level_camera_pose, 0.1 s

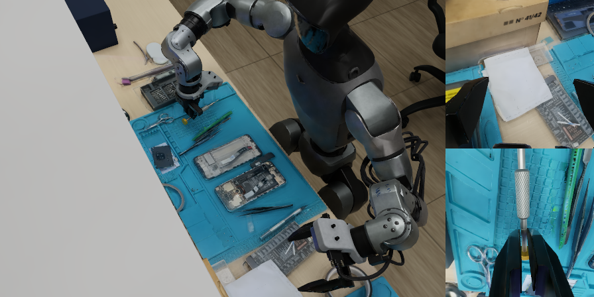R -80 827 709, -1 100 2, 64 2 -77, 5. L 130 698 270, -80 59 -6, -10 -3 99, 82. Camera 857, 0 81 59, 100 0 0
R480707427499600502564502423005 L533675317420559494490497599082

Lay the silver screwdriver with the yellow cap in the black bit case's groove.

R476699435501600500560500420000
